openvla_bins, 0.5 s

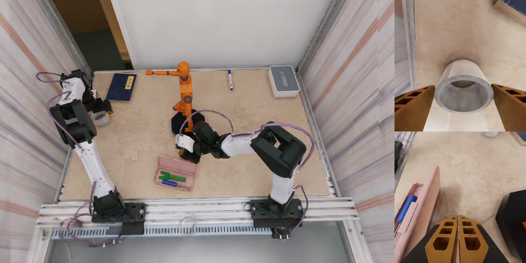R -68 94 971, -75 25 62, 13 -86 50, 0. L -469 -75 1079, 0 49 87, 94 -30 17, 93. Camera 939, 0 -50 -87

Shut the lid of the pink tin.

120 150 98 132 124 133 0 128 128 128 128 128 128 255
